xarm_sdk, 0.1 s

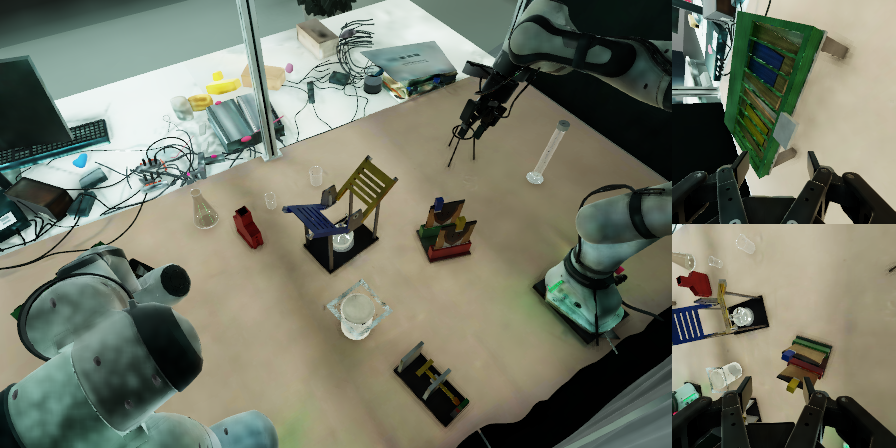R 406 -372 377, -1 42 -91, -5 -91 -42, 61. L 479 655 168, 41 57 -71, -42 -57 -70, 70. Camera -189 381 1154, 52 -29 -80, -49 -87 0
right.set_servo_cartesian([405.6, -372.1, 376.7, -155.2, 1.5, -2.6])
right.set_gripper_position(591)
left.set_servo_cartesian([479.0, 655.0, 167.9, -135.5, 0.3, -36.2])
left.set_gripper_position(677)

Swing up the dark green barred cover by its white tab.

right.set_servo_cartesian([405.5, -372.2, 376.7, -155.2, 1.6, -2.6])
right.set_gripper_position(593)
left.set_servo_cartesian([480.3, 662.1, 149.5, -135.0, -0.2, -37.1])
left.set_gripper_position(670)
